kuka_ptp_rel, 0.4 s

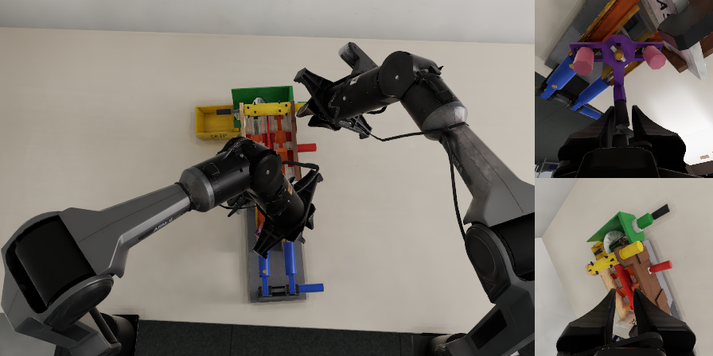R joints 21 106 -89 33 56 30, 388 -38 192, 19 54 -82, -34 -75 -57, 21. L joints -51 101 -73 -26 58 -91, 189 -33 138, -15 -37 -91, 83 -55 9, 21. Camera -3 12 840, 38 3 -93, 5 -100 -1

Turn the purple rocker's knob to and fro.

L: PTP_REL {A1 -0.09, A2 -0.08, A3 0.07, A4 0.01, A5 -0.02, A6 -0.09}
L: GRIP(20.2)
